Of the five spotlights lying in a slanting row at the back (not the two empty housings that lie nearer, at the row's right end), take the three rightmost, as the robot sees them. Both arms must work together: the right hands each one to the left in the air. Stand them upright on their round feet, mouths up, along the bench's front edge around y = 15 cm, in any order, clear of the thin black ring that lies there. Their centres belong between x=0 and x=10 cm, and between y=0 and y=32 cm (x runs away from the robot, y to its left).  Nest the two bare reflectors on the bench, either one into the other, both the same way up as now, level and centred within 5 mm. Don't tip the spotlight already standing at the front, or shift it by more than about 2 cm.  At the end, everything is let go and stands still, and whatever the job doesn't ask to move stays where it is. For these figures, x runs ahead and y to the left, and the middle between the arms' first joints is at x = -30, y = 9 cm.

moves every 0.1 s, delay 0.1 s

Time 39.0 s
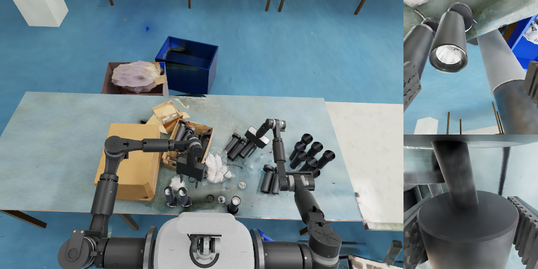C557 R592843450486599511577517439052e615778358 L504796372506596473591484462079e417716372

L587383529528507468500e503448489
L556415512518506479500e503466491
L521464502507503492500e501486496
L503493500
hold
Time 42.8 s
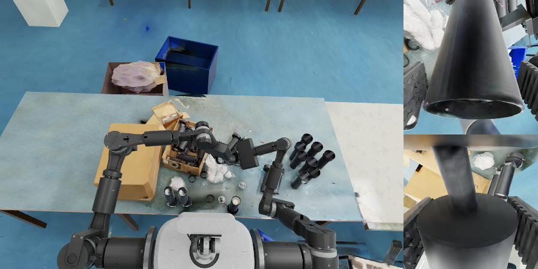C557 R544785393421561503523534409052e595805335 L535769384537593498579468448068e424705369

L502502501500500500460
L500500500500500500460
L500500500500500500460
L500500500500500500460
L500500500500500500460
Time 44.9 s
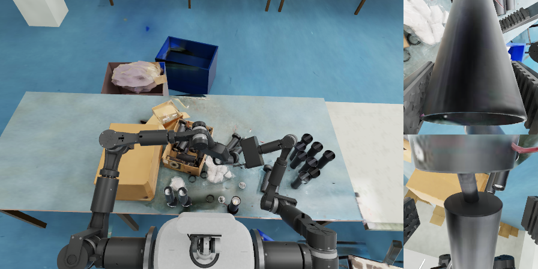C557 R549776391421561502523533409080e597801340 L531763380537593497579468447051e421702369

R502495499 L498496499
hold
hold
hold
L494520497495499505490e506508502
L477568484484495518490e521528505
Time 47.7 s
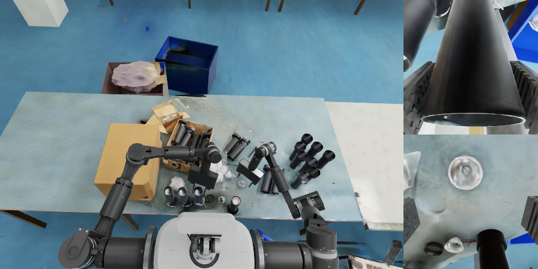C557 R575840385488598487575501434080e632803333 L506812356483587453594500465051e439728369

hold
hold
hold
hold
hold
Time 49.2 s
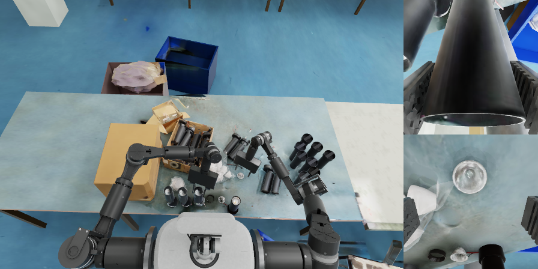C557 R573840400491598485586500448080e633788346 L506812356483587453594500465051e439728369

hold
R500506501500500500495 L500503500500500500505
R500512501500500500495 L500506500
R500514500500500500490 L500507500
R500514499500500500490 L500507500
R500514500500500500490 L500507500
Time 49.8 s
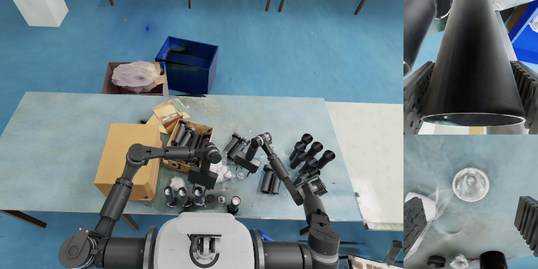C557 R574844401490599486585501448067e633789346 L506814356483587453594500466051e439729369

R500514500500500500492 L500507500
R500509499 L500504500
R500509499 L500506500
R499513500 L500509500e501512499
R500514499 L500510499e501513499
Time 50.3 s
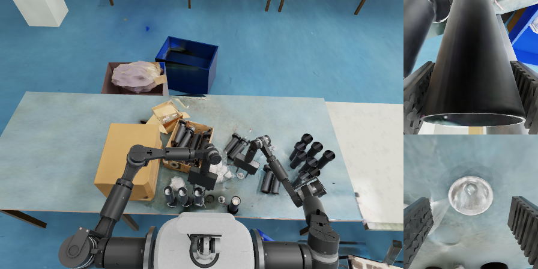C557 R574851401491599486585501448058e633791344 L506818356483587454594500465051e439732369

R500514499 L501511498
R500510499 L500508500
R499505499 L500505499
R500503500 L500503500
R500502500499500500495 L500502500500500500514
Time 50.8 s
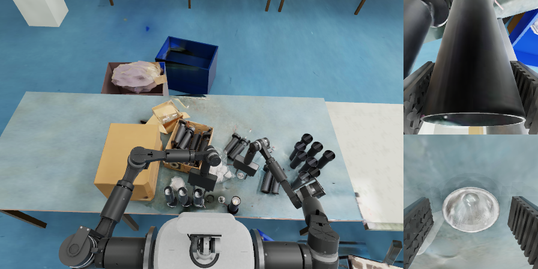C557 R574855401490599486585501448058e632792343 L506822356483587453594500466051e440735369

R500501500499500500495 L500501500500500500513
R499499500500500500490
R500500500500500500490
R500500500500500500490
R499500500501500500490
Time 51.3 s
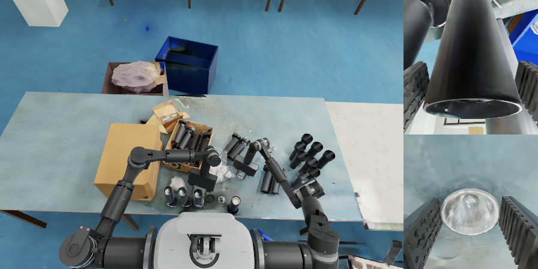C557 R574856401490598485585500448043e632792343 L506822356483587453594500466064e440735369

R500500500500500500490
R500500500500500500495
R500500501500500500495
R500496500500500500495 L500494500
R500492500500500500505 L500488500
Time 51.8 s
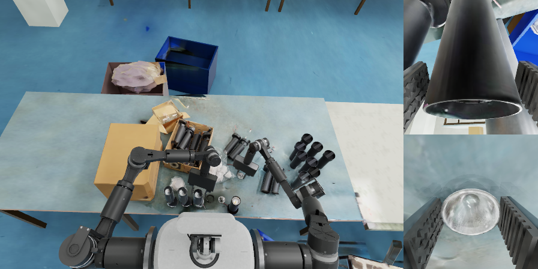C557 R574856401491598485585500448042e632792343 L506822356483587453594500466064e440735369

R500492500 L500486500
R500492500 L500485500
R500491501 L500485501e498497501
R500491501 L500486501e499498500
R500495500 L501492499
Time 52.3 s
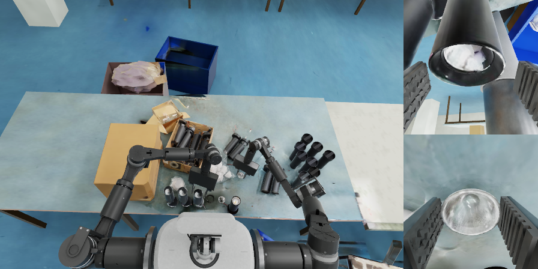C557 R573852400491598485586500448042e632791344 L507815355483587453594500465064e439732369

R500492500 L501493500500500500515
R500488500 L500490500500500500515
R500486501 L500488501
R500485501 L500487501
R500489502 L500491500
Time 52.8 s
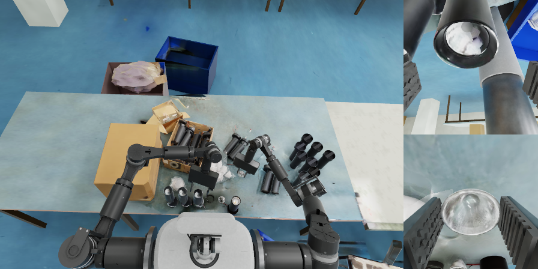C557 R573846400491598485586500448042e633790345 L507810355483587453594500465079e439730369

R500496501 L500496500
hold
hold
hold
L483486507499500500500e484495504
L445454521e446484510
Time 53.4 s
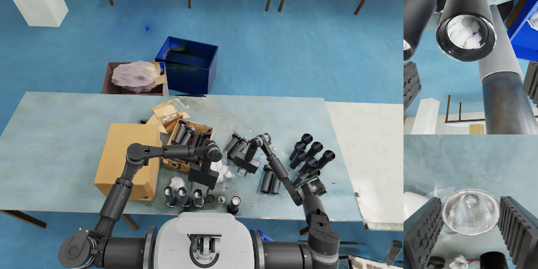C557 R573844400491598485586500448042e633789346 L505807355482586453593500465079e436728370

L417432530e417476510
L430444525e429480504
L469475513e467491500
L494495503
hold
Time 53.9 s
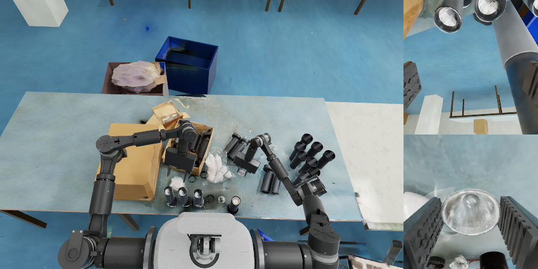C557 R573844400491598485586500448042e632789346 L478784366483586453594500465079e410720373

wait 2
R488500491500494500500e496500501
R460500466500480500500e486501502
R435499436501465500500e475502503
R430499418501457500500e470502504
R445499419500459500500e472500504
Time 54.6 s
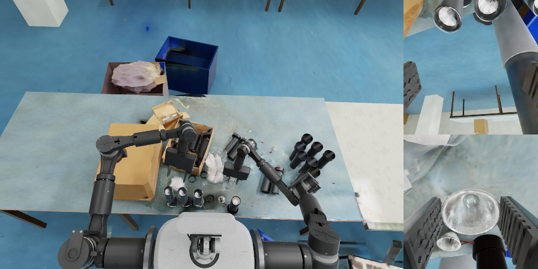C557 R554844381497599483598500483042e627789346 L478784366482586453594500465079e410720373

R468498444500473500500e481499503
R487499478500490500500e491500501
R497500497
hold
hold
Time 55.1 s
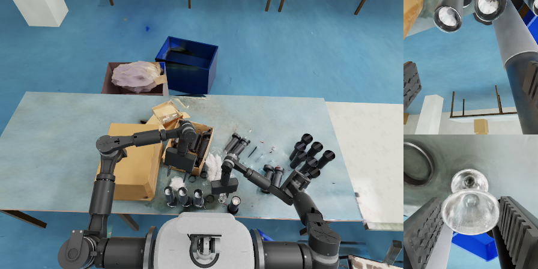C557 R542844363502598483599500515042e620789347 L478784366482586453594500465079e410720373

hold
R500506500
R499512499
R499514499
R499510499
R499510499
R500513499
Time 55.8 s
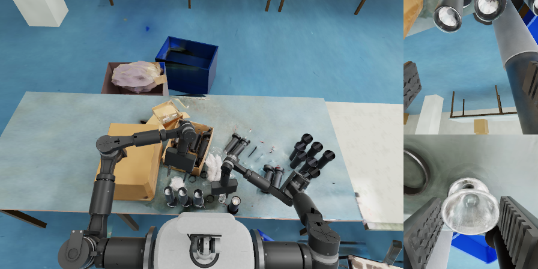C557 R542849364502599483599500514042e620791347 L478784366482586453594500465079e410720373

R500513499
R500509499
R500505499
R500503500500500500514
R500501500500500500513
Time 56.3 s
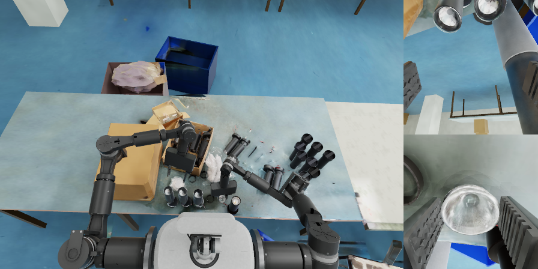C557 R542853363502599483599500514046e620792345 L478784366482586453594500465079e410720373

hold
hold
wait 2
R500494500
R500488500
R500486501
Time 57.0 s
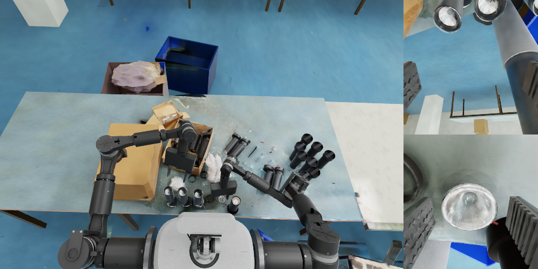C557 R542852363503598482599500515055e619792346 L478784366482586453594500465079e410720373

R500488501
R500488501500500500513
R500486501500500500513
R499486501
R499486501
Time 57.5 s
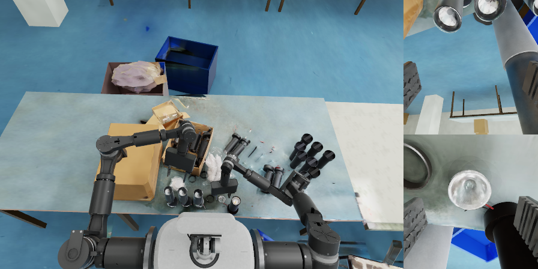C557 R542846363503598482599500515068e619790347 L478784366482586453594500465079e410720373

R500490501
R500495501
hold
hold
hold
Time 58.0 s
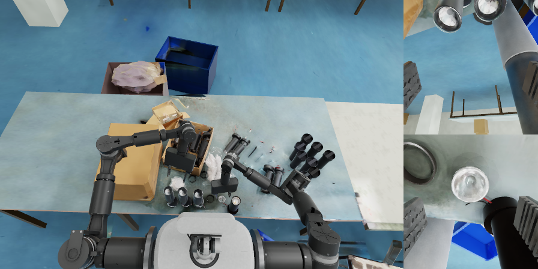C557 R542842363503598483599500515068e619788349 L478784366482586453594500465079e410720373

R504486509e499496503
R513456527e497488510
R521434538e496482514
R517444531e497484512
R506475514e499492506
R500495504
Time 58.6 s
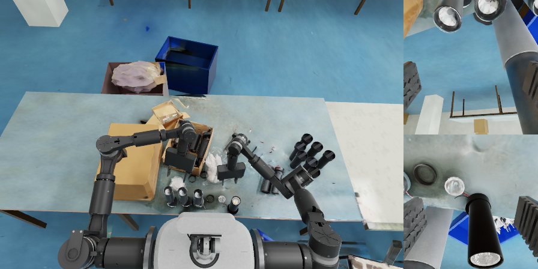C557 R549819375502598483599500515068e618782353 L478784366482586453594500465079e410720373

hold
hold
hold
hold
hold
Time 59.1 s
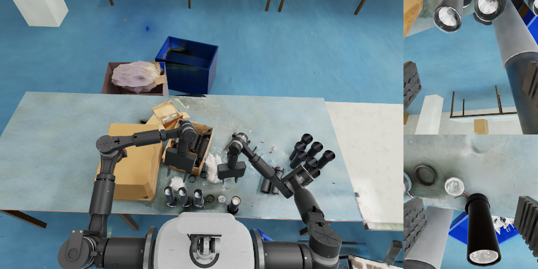C557 R549819375502598483599500515068e618782353 L478784366482586453594500465079e410720373

hold
hold
hold
hold
hold
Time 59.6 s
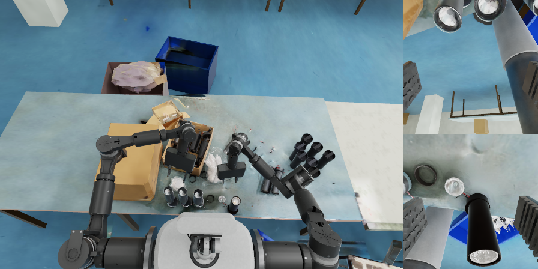C557 R549819375502598483599500515068e618782353 L478784366482586453594500465079e410720373

hold
hold
hold
hold
hold
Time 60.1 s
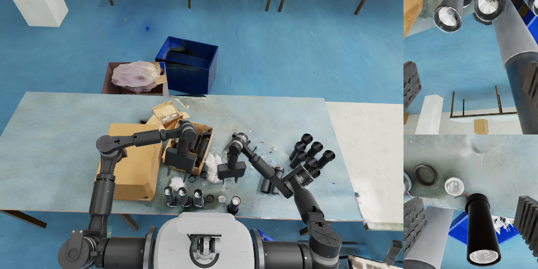C557 R549819375502598483599500515068e618782353 L478784366482586453594500465079e410720373

done
